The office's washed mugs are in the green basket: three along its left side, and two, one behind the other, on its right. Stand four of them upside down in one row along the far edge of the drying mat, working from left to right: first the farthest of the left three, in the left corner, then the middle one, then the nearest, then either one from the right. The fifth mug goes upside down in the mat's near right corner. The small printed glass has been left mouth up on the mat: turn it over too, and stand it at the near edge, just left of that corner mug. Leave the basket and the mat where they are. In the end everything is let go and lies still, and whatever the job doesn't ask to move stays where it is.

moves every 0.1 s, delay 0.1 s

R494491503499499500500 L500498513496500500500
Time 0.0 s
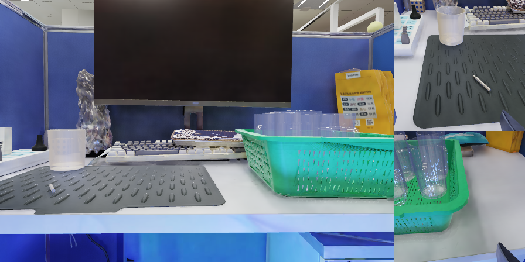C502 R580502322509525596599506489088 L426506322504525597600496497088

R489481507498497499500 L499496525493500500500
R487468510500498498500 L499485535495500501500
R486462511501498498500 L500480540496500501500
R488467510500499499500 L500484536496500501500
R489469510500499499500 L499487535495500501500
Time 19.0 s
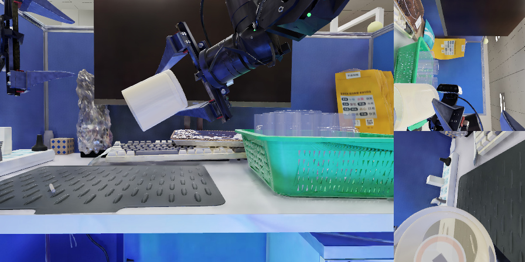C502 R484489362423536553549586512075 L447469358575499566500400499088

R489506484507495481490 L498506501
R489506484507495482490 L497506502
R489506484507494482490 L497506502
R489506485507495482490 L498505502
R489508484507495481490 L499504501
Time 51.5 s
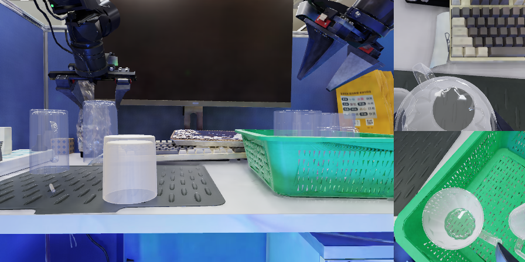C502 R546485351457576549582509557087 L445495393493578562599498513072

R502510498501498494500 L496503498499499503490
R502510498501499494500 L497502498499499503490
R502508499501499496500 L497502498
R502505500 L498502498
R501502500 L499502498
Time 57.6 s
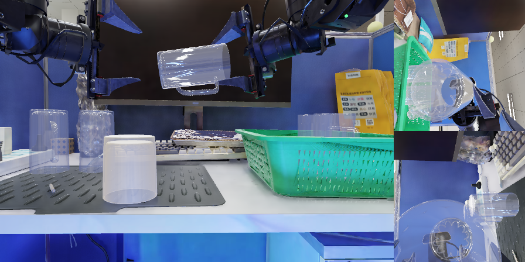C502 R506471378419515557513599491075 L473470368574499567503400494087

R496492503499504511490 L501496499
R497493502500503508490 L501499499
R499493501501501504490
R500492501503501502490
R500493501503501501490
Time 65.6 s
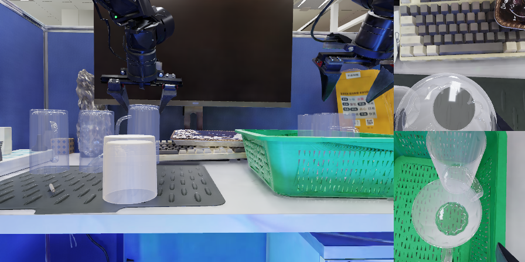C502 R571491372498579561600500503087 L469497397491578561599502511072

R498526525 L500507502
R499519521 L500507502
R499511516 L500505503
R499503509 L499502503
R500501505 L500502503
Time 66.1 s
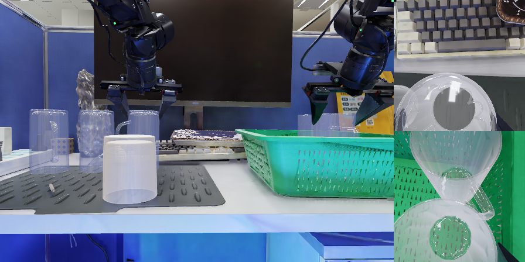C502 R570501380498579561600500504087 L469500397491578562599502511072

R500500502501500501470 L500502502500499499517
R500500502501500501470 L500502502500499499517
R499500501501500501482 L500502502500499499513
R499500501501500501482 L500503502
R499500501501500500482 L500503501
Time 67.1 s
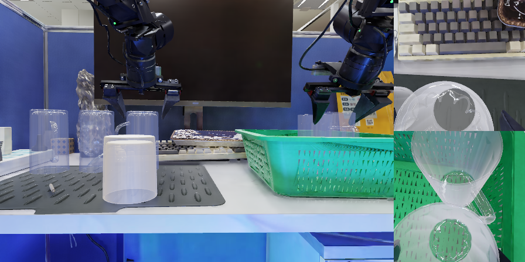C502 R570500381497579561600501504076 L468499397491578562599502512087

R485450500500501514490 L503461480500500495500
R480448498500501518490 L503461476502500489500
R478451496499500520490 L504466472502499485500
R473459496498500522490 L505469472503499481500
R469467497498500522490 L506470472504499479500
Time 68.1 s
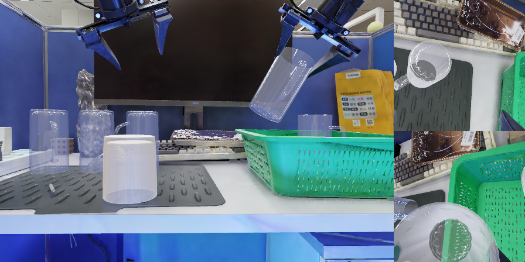C502 R547472381459569560586551501076 L471471376521570568591460514087

R468493500501500515490 L504487487503500487500
R466491500502499516490 L504485489503499486500
R465490500502500517490 L505489488503499484500
R469490500502500515490 L504490489503500486500
R466489500501499516490 L504488490504500485500
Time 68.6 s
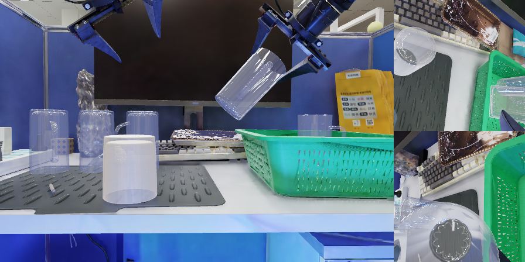C502 R531473381445559560573569499076 L473466370534562571579441514087

R464489501501500518490 L505488487504500483500
R473490501502500514490 L504489490503500487500
R476491499501499516490 L504489492503500486500
R477491501501500519490 L504491490503499483500
R477490501501500522490 L505494493504499480500
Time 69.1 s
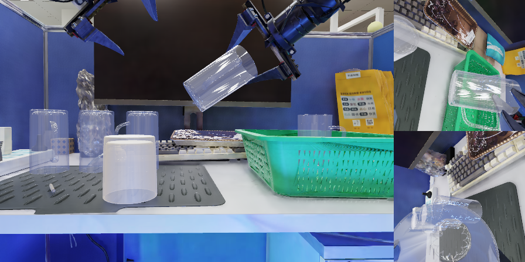C502 R519472381434545560555583498076 L474463365545550574564424512087

R478488500502499523490 L504496499505499478500
R482489501502499523490 L504501504505500478500
R483490501502499523490 L504502506505500479500
R483489500502499522490 L503501506506500479500
R484488500502499520490 L503500506506500480500
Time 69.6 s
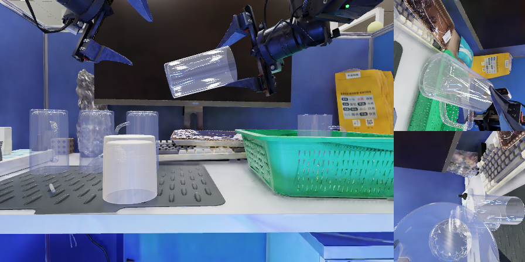C502 R510472381424521561524597496076 L474465365555530578536407510087

R489489500502499514490 L503499504505500486500
R493490500502500511490 L503499504504500488500
R494492500502500509490 L502500503503501488500
R493493501502500509490 L502503503503501487500
R496493501502500507490 L502501502503501491500
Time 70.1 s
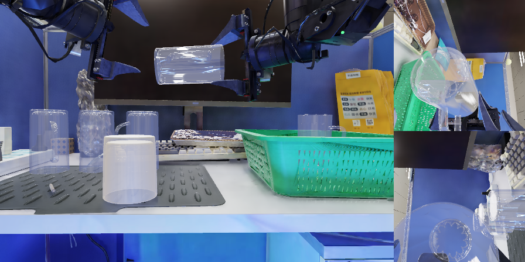C502 R506470381421506561505600496076 L475467367558513580515401506087

R498493501502500504490 L502500502503500491500
R500494501 L502501502503500489500
R500495501 L501501502502501492500
R500495501 L500498500502501497500
R500495501 L501496499
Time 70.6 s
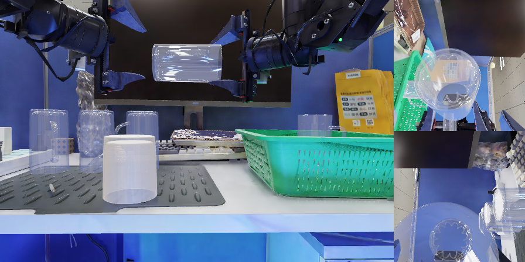C502 R505470381420503560501600497076 L475469369559504581501400504087

R500496501 L501499499
R500497500 L501499499
R500497500 L502499499
R500498501
hold
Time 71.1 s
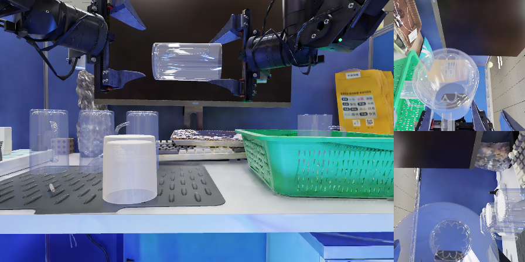C502 R505469381420502560501600498076 L475468369559502581501400502087

hold
hold
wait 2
L505501509
L510502519
L514501525
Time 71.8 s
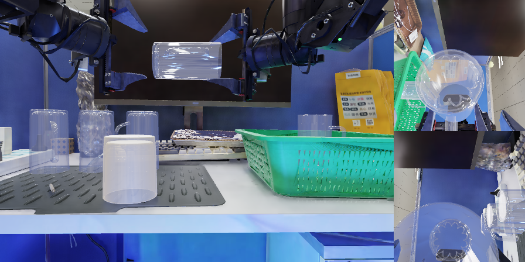C502 R505469381420502561500600498076 L476469371559503581501400503087

L515499526501500499500
L512498520
L508498514
L504496507500500499465
L501497503500500499465
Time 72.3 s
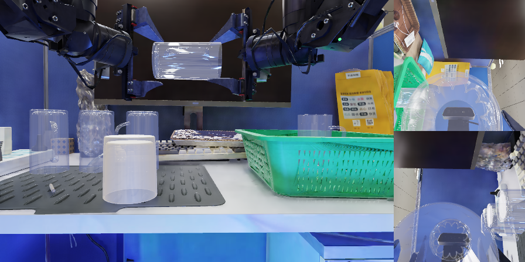C502 R505469381420502561500600498076 L482470380560502580501400502081

L500499501500500500478
L500500500499499500480
L500499500499499500480
L500500500499500500480
R500499499500500500514
R500499499500500500513
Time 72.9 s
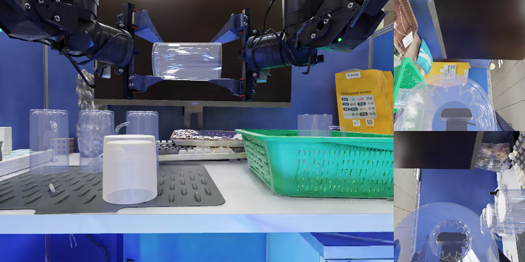C502 R505469381421502561500600498076 L482469380560502580501400502073

R500500499500500500510
L500497500
L500497500
L500497500
L500497500
R512501498 L500497500
R523502496500500499500 L500498500
R533503497500500495500 L501500503501499504490
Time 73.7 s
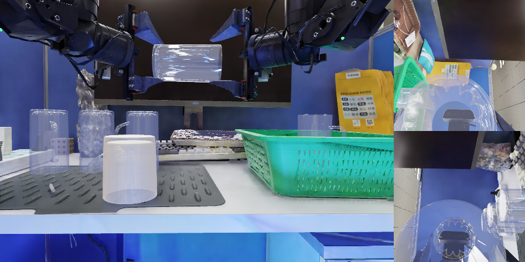C502 R507468381420501561500600498087 L482470380560503580501400504073

R537505499500500491500 L503503506501499509490
R525507499499500493500 L502505505500499509490
R523513502499500488500 L504511507498499513490
R527517504499499483500 L507512510498499517490
R536516507499500479500 L508514511498499521490
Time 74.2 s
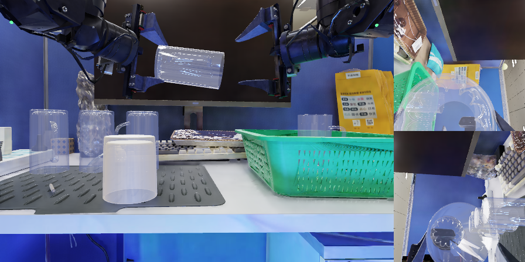C502 R522469381422510562513599499087 L484470383558511580514401503073

R536516507500500477500 L508516511498499523490
R533518506499499477500 L507518512498499523490
R534519505499499477500 L507517512498500523490
R534520506499499477500 L507517511497500523490
R534522506498499477500 L507516511498499524490
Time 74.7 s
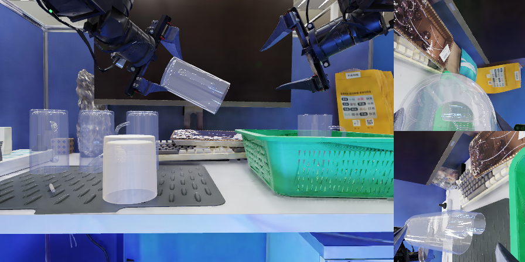C502 R539472386431534564545589502087 L488476389551531580546412505073

R534522506498499477500 L506516510498499524490
R535521505498500477500 L506517511498499523490
R534520505498500477500 L505516511497499523490
R533520505498500477500 L505516510497499523490
R529520504498500478500 L505516510497499524490
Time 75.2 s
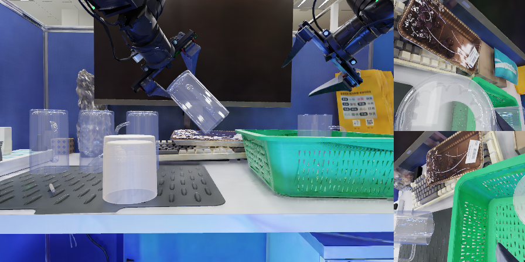C502 R555477390448555565574567503087 L492481395536548580574433507073

R525519503498500478500 L504516510498499524490
R519518502498500478500 L503517508497499524490
R515518501498500478500 L502517507497499524490
R513518500498500477500 L500519504497499524490
R512517500498500479500 L497521502497499523490
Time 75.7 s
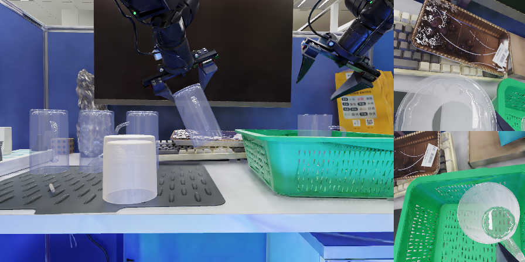C502 R566483392471569567593538502087 L495487400516559579593463509073

R509513500498500486500 L496515500498499516490
R507512500498500488500 L495512499499499513490
R507512500498500489500 L496510500499499513490
R507512499498500489500 L497511500499499513490
R505512499498500491500 L496512498498499512490
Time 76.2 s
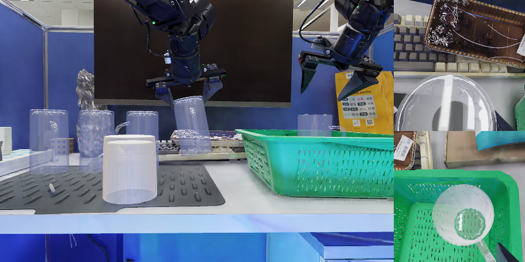C502 R569485393488573568599515502087 L495492400503563578598485509073

R505512499497500491500 L496510499499499511490
R506512500498500490500 L496509500499498512490
R506512500498500491500 L496509499499498511490
R504510499498500494500 L496508498498499508490
R501509499497500498500 L495504499499499505490
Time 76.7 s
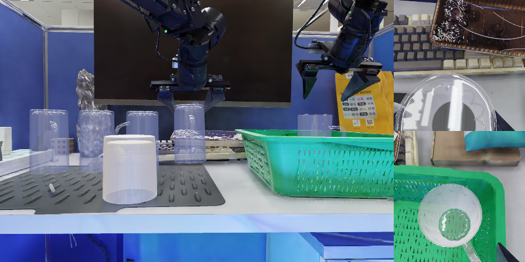C502 R571487393498573568600502502087 L495496400494563577600499509073

R500509498497499499500 L495502499500499503490
R500508498 L495502499
R500508498 L496500499
R500507498 L496496500
R500504499 L497496500
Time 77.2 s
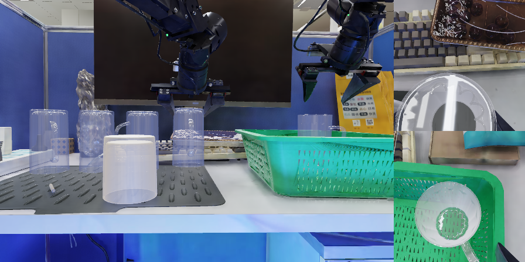C502 R572488393498574567600500502087 L495498400492564577600501509073

R500502499 L498497500
L498499500
hold
hold
hold
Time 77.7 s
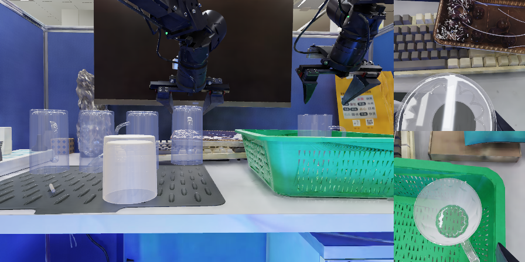C502 R572489393498575566600500502087 L494497400491563577599502510073

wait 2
R499509509 L500504500
R499517517 L500505500
R499524523 L500507500
R499523526 L500507501
R499515521 L501505502
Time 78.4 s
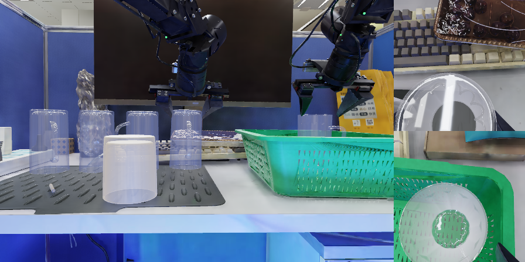C502 R572497399498576565600500503087 L493499400491564576599503510073

R499510515 L501505502
R500501509 L501505501
R500498505 L501504501
R500497502501501501470 L501504501499500500516
R500498502501501501470 L501504500499500501516
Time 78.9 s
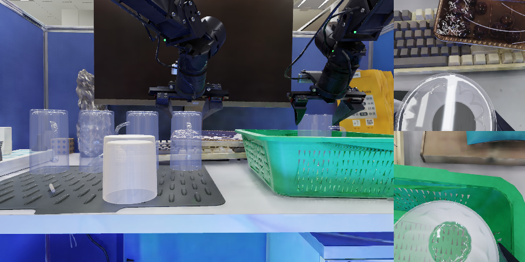C502 R571501403498576565600500503081 L493500400491563577599502510074

R500498501501501500482 L501505500499500500512
R500498501501501500482 L501508499
R501498501501501500482 L501508499
R501498501 L501506499
L502504499
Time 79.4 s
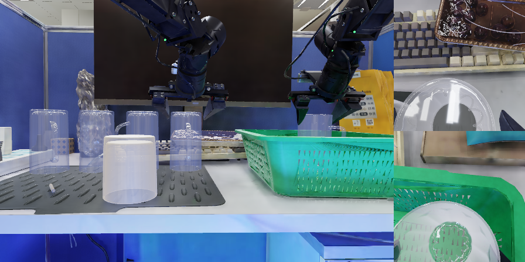C502 R571501403498576565600500502075 L493500400490563577599502511087

R498486500500500502490 L501492495
R496474499500500504490 L501481491
R490460496500500509490 L499470486500501497500
R484454492499499514490 L495462484501501493500
R482454489499499517490 L489469486501501489500
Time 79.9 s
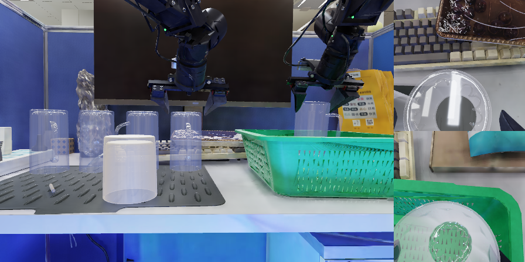C502 R569492404494575566600507502075 L493495397492564576600502509087

R482458489499500517490 L485482488500501487500
R485468489498500514490 L488488491501501487500
R479474487498500516490 L485486492502501484500
R473476485499499518490 L483484491502502482500
R477480488500499514490 L489484493502502485500
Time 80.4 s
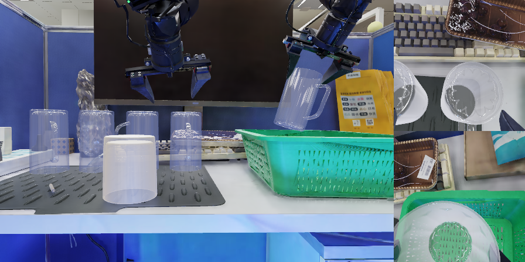C502 R561475400477572565595531500075 L485489390505566575598483508087

R472487487500499514490 L489485494502502486500
R467494485499499516490 L488488491501503484500
R469494486500499515490 L488487492501502485500
R467491486501499515490 L487485494502501485500
R465492486502499516490 L486486491502502484500
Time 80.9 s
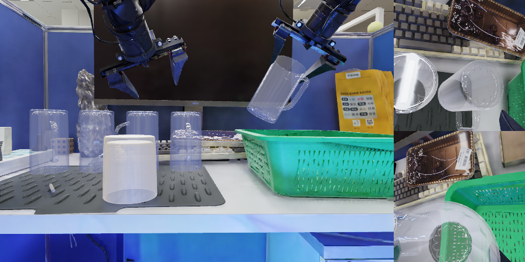C502 R548472394462566564586550499075 L477484386521563574592461507087

R468493487501499515490 L488487492501503485500
R466492487501499515490 L488485492502503485500
R464492485501499516490 L486486491502503484500
R468492487501499515490 L488487492501503486500
R467492487501499517490 L489485491501503485500
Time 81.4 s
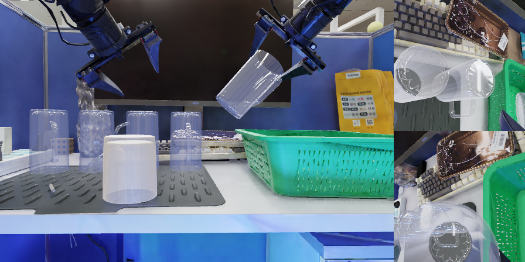C502 R532472387449557564573568499075 L469481382536557573581441506087

R465492485501500518490 L488486489501503483500
R473491488502500515490 L492488491502502485500
R475490490502499516490 L498487490502502484500
R477490491502499519490 L504487486501504481500
R478491491501499522490 L509485483501504479500
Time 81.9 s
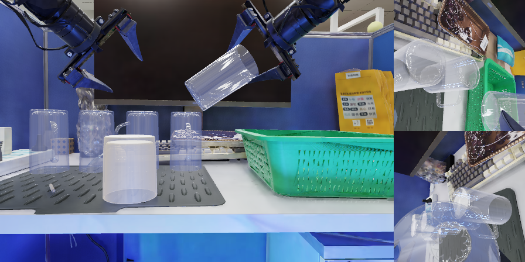C502 R519472381437543565555583498075 L465478376550548572565424505087

R479490491501499523490 L513485483502504478500
R482488493502499523490 L515485484502503478500
R484488494502499521490 L514485485502503480500
R488488495502499515490 L510486490502503486500
R490491495502499513490 L508487492502503486500
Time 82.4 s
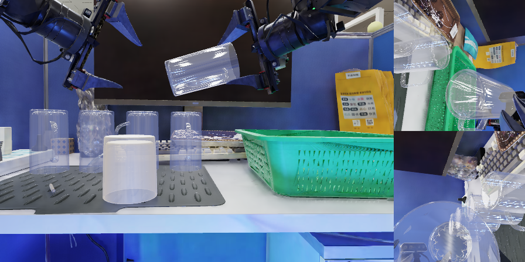C502 R511471378428522565526597496075 L469474369564530570539408504087

R490495496501499513490 L508489492502503486500
R490496496501499513490 L507489492502503487500
R494496497501499509490 L505489495502502491500
R495495498501500508490 L505489495502502490500
R494496498501500509490 L505490494502503487500
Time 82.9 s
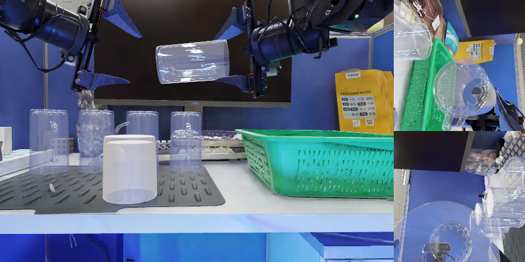C502 R507469376425509565509600497075 L471472367570519569522403504087

R494497497501500508490 L505490494502503486500
R497497499501500505490 L505489496502503487500
R499496500 L504490496501502487500
R500498500 L503493497501502491500
L502494498502502496500
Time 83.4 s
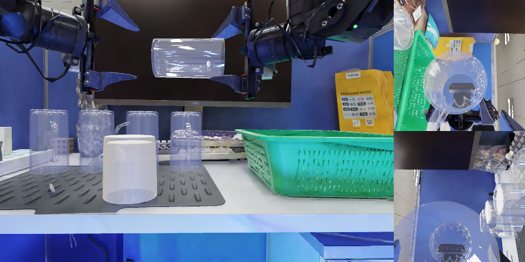C502 R506469376424503565501600497075 L473469365573505568503400504087

L501496499
L501497499
L501497499
L501497499
L501498499
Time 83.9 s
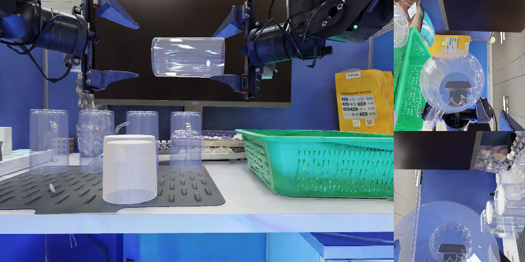C502 R506468376424502565501600497075 L473468365574503567501400503087

hold
hold
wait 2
L508500508
L515501516499501499500
L521500522
